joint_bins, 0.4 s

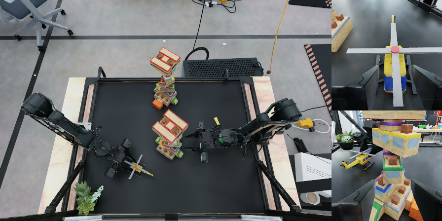R joints 15 96 16 69 14 3, -52 -82 105, 1 98 -18, 100 -1 0, 46. L joints -29 77 7 39 -4 -2, -143 186 43, -37 -78 -51, -90 43 0, 42. Camera -295 17 1010, 41 0 -91, 0 -100 0

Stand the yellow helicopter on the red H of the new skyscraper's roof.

128 128 128 128 128 128 147 128 165 129 164 129 128 138
